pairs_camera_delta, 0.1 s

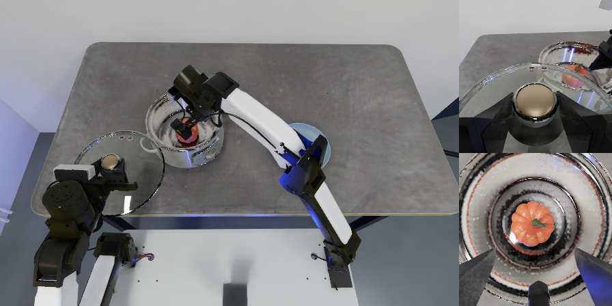R -104 -93 792, -32 19 93, 65 -67 36, 87. L -283 23 643, 2 -64 77, 100 4 0, 45. Camera 826, 1 -47 -88

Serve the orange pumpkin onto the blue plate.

R: position x=-7 y=+2 z=+10 rotation rx=+0.2 ry=-0.3 rz=+0.3 grip=+1 | L: position x=+0 y=+0 z=+0 grip=-45
